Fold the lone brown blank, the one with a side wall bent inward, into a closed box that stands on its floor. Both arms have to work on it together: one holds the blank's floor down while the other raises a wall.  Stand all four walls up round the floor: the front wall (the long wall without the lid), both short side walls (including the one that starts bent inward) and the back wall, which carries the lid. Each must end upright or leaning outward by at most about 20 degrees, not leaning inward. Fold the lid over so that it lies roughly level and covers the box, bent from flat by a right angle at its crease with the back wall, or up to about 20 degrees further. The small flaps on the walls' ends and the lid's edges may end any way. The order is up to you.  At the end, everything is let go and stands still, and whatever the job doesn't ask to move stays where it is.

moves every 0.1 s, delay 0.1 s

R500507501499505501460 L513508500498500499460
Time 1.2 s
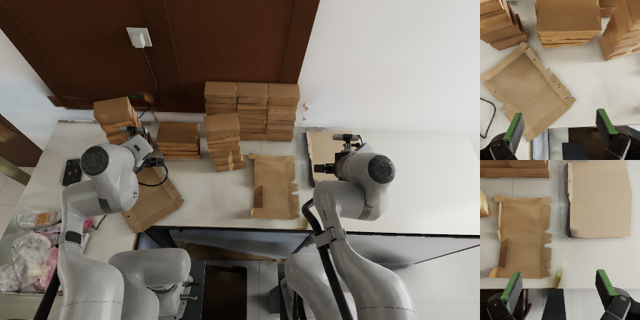C560 R587713367500587549600500500091e571669217 L420710370503587549600497499090e434669220

R500515501497509503460 L526516500497501499460
R500521502496513504460 L538522501496501498460
R501524503496516504460 L546525502495501497460
R502525505496517504460 L548525503495500496460
R503525505496518504460 L548525504495500496460
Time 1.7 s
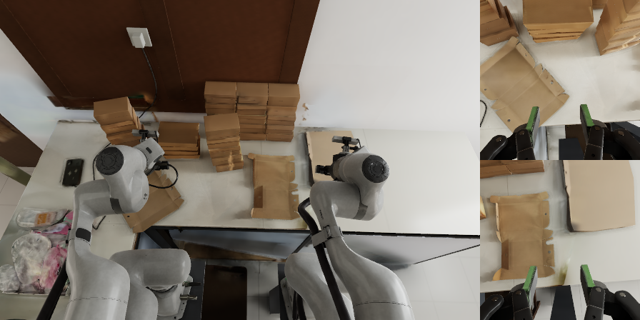C560 R587718366501589545599504489053e569668218 L429716369504589545600497497050e433669220

R503526506496518504460 L547525505495500496460
R503525506496518505462 L548525505495500496465
R502525506496518505472 L548526505495500496475
R502525506496518505482 L548526504494500496486
R502525506496518504492 L548526504494500496500
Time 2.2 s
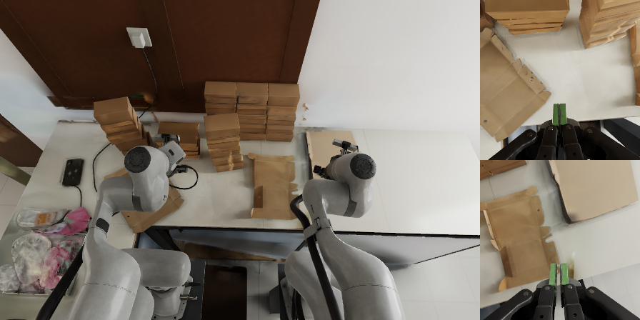C560 R587728367505592539595508469004e565663223 L445725369507591540600494496002e430665224

R502525506496517504500 L548526504494500496500
R502525506496517504500 L548526505494500496500
R502525506496517505500 L548527504494500497500
R502525506496518505500 L548527504494500497500
R502526506496518505500 L549526504494500496500
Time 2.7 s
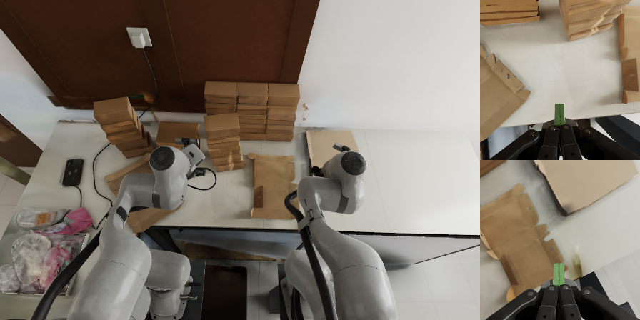C560 R587737367507594533586511450000e561658230 L460735370510594534600492495000e429658232

R502526506496518505500 L550525505494499496500
R502526506496517505500 L551524505494499496500
R502526506496517505500 L552523506493500496500
R502526506496518505500 L553523506493500496500
R501526506496518504500 L553523507493500496500
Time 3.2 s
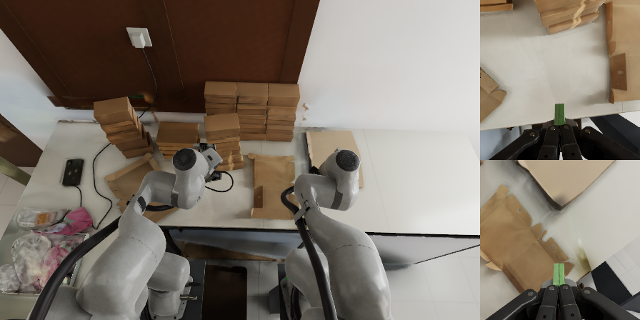C560 R587746368507596526574513433000e560653238 L475745370512595528599489494000e430651244

R501526506496518504500 L553524507493500496500
R501526506495517505500 L554525506493500496500
R501525506495517505500 L554525506493500496500
R501525507496517505500 L555525506492499496500
R501524509496518505500 L555525506492499496500
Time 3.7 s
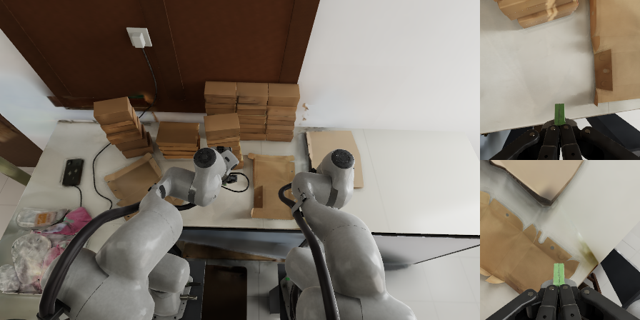C560 R587755368506598519558512419000e559648247 L491754370514597522599487493000e434644259

R500524509496518505500 L555525506492499495500
R500524509495518505500 L556525506493500495500
R500525510495517505500 L556526505493500495500
R500525510496517505500 L555526505493499495500
R500525510496517506500 L555526505493499496500
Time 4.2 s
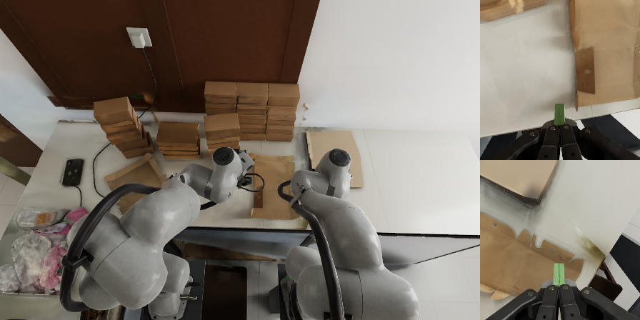C560 R586764368504599512540510409000e560645258 L507764371517597515598484493000e440642276

R500525510496518506500 L555526505493500496500
R500525510495518506500 L554526506493500497500
R500525510495518505500 L554527507493500497500
R499525510495518505500 L554527507494500497500
R499524510496517505500 L551526507494500497500
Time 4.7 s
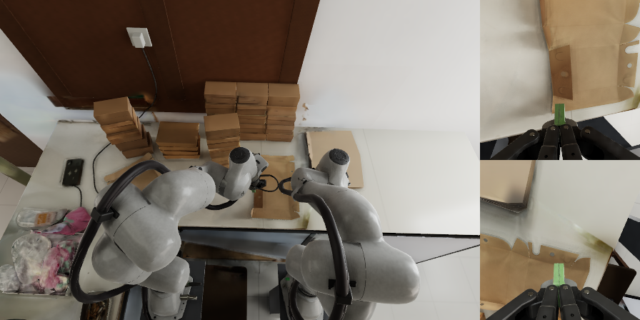C560 R587773369500600506520506402000e563642270 L523773370521598507598480494000e446643294

R499519509497513504500 L541520507495500498500
R499516509498511504500 L536517507496500498500
R499513509498510504500 L532513507497500498500
R499512508498509503500 L530511506
R499510508498508503500 L527510505498500499500
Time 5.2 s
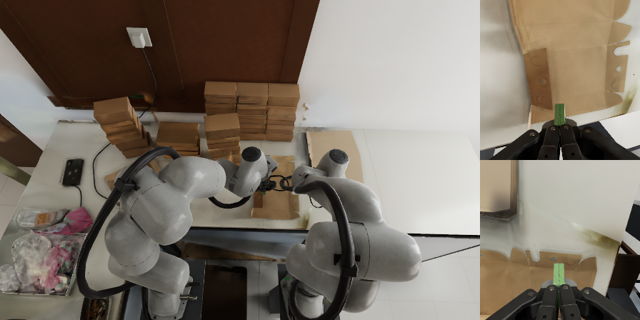C560 R586780369496600502506502400000e566641279 L534780371523597502597477494000e451647307

R499509508499508502500 L524508505
R499508507499507502500 L520507506
R499507507500506502500 L518506506499499499500
R500506507500506502500 L516506506
R500506506500505502500 L516505506
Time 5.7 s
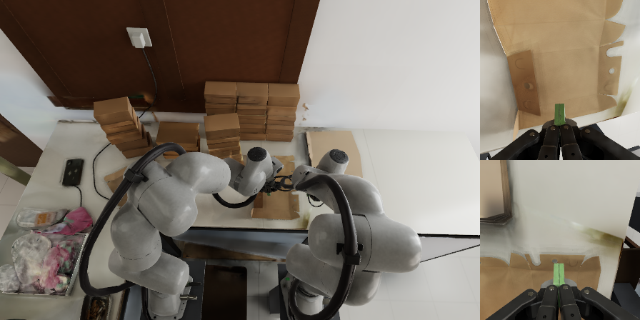C560 R586783370495600501499501400000e568641283 L540783371524597499597476494000e453650312

R500505506499505502500 L516505506499500499500
R500504506499504501500 L513504505
R500502506500504501500 L511502505
R500501506500503501500 L509501505
R500501506 L508500505
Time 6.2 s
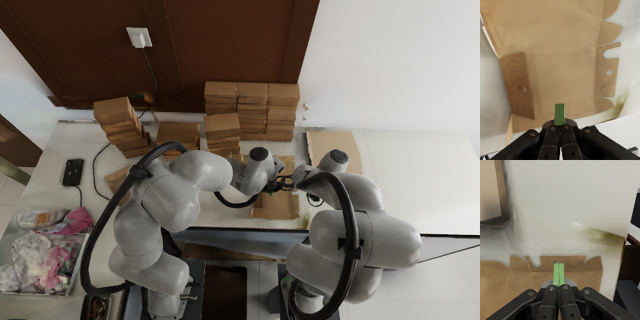C560 R586784370493600500496500400000e569641285 L542785371525597498597475495000e454652315

R500501506 L507499504
R500501505 L507500504
R500501503 L505500503
L504501503
L502501502
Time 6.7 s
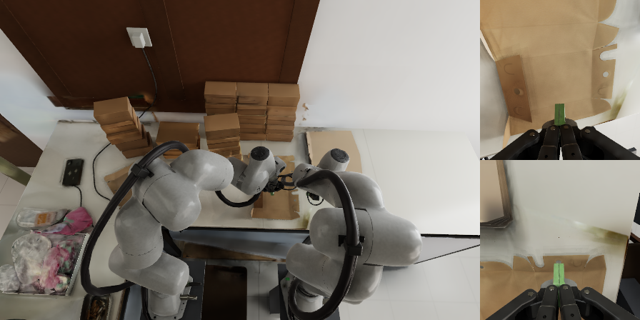C560 R586784371493600500494500400000e569642286 L544784372525597498597475494000e455652316

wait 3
L499499499
L499499499
L499499499
L498499499
L498499499
L498499499
R499514499500500498500 L500513500
R498529499500500496500 L503527500
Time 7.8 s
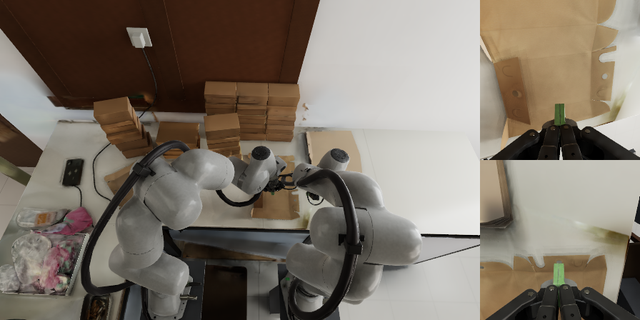C560 R586785372493600501494500400000e570642287 L544785373525597498597475495000e455653317

R498534498499500496500 L504531501
R498544497498499495500 L508540502
R499548498498499495500 L511544504
R499543499499500496500 L511539505
R498536499 L510533505
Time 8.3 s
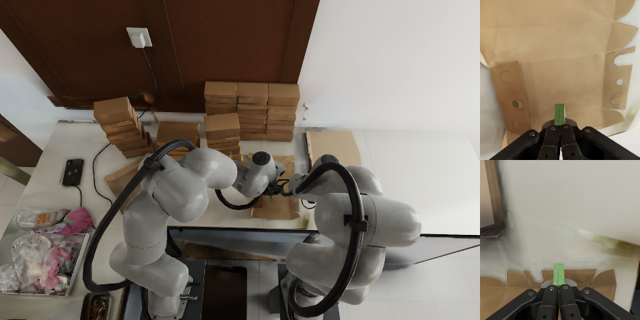C560 R585796372499600501494501400000e574643297 L544796372523597498597477494000e459657322

R499529499 L509526505
R502521500 L508519505
R503517501 L507515504
R502513502 L506512504
R500511502 L506511504
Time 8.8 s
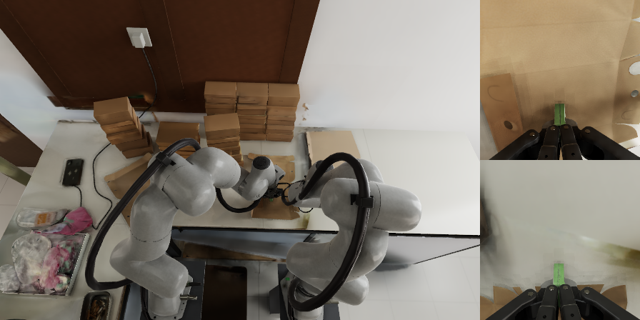C560 R585805371500600501493501400000e580646306 L545804372523597497597477494000e462662327

R496508502 L505511504
R492505501 L505511503
R490503501 L505511503
R489502501 L505511503
R491501501 L505511503
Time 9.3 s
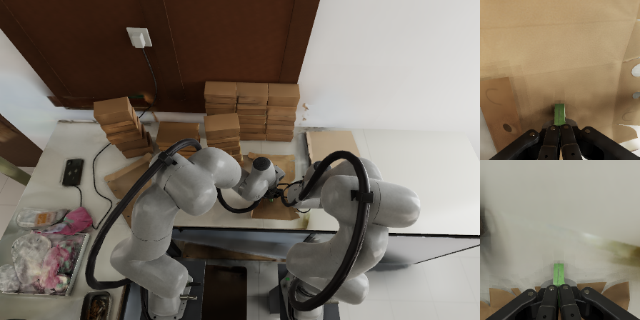C560 R582806372499600501493501400000e580647309 L545806372523597497597477494000e463663328

R492500501 L505511503
R493496501 L505511503
R492492501 L505511503
R491488501499498501500 L505511503
R490484500500498503500 L505511503
R489482500499497505500 L505511502
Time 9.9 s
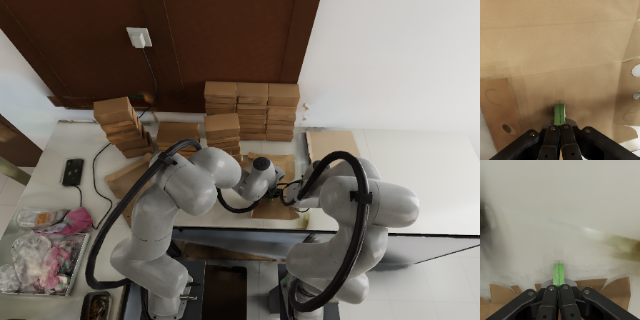C560 R581805372498600501491501400000e579647308 L545806373523597498597477494000e463663328

R488481498499497506500 L505511502
R487482496499496506500 L506511501
R487483495499496506500 L506511501
R487486495499496506500 L505511501
R486488495499497506500 L505510501
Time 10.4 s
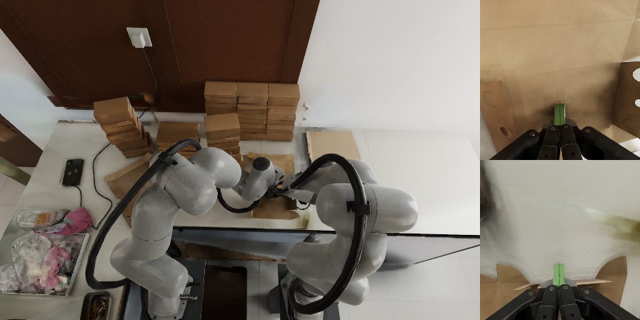C560 R577800373491600503491502400000e576645303 L545806373523597498597477494000e463663328

R487491495498497504500 L505510501
R488493495498497503500 L505510501
R491493496498497502500 L505510501
R493492496498497501500 L505510501
R497486496498497501500 L505510501
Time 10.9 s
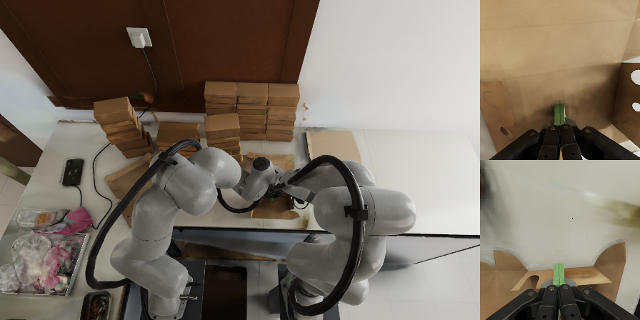C560 R573799373487599502491501400000e574644301 L545806373523597498597477494000e463663328

R499482496499497501500 L505510501
R500479496 L505510501
R501480495 L505510501
R501481495499497500500 L505510501
R501483494498497500500 L505510501
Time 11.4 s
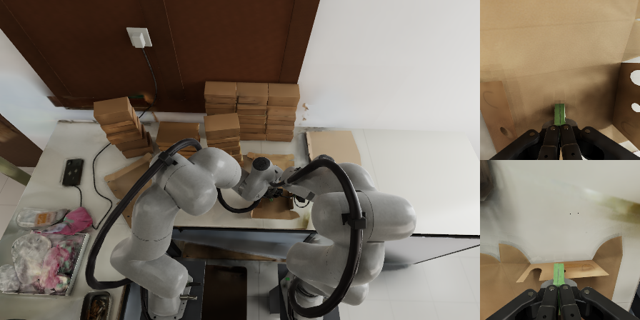C560 R573795374486599503492501400000e572643297 L545806373523597498597477494000e463663328

R501484493498497500500 L505510501
R501485494 L505510501
R501487494 L505510501
R501490494 L505510501
R501493494 L505510501
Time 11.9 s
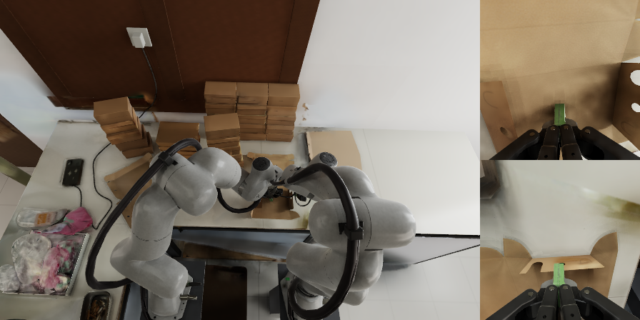C560 R573791374487599502493501400000e570643293 L545806373523597498597477494000e463663328

R501495494 L505510501
R500495494 L505510501
R501496495 L505510501
R500496497 L505510501
R500498499 L505510501
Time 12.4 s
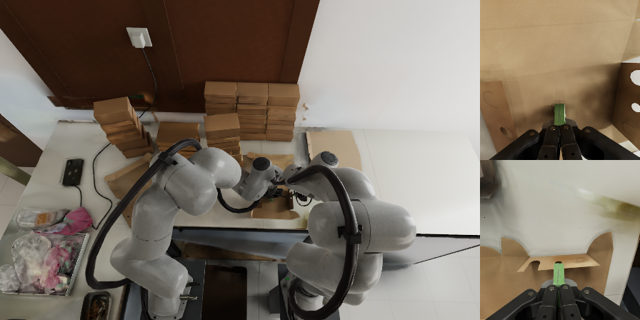C560 R573790373486599501494500400000e569642292 L545806373523597498597477494000e463663328

L505510501
L505510501
L505510501
L505510501
L505510501
L505510501
L505510501
L505510501
R485500499499500507500 L502503500
R470499499497499515500 L500496500
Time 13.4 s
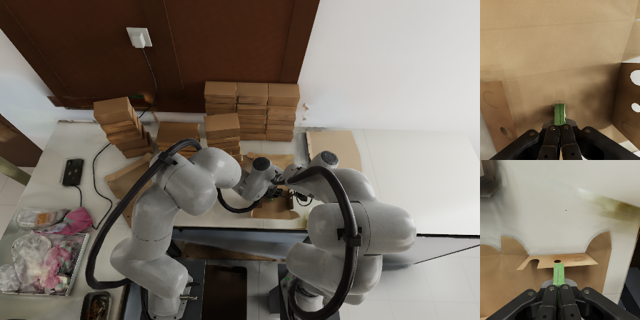C560 R573789372486599500495500400000e569642291 L545806373523597498597477494000e463663328

R457498500496499521500 L500486500
R451496504496499524500 L500477500
R457505507497499520500 L492466493501500499540
R466516508498500516500 L483458486500501500540
R473524508498500512500 L474456479500501501540
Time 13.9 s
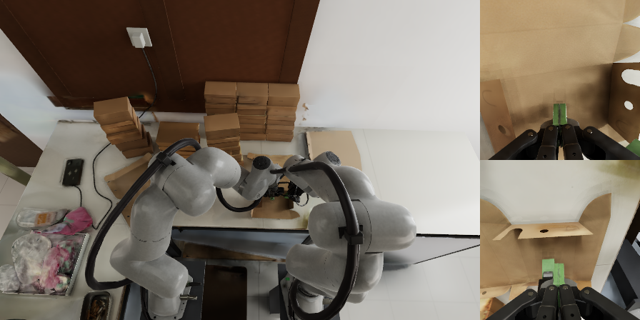C560 R559789370464593496497494400000e570643293 L546802374524597499597476494008e462661326

R482530507498501509500 L462463471501502502532
R490533509499501506500 L453472466503504503523
R496533510500502503500 L449481464504505504513
R498529511 L447486463505506504500
R499525510 L447488464506507504500
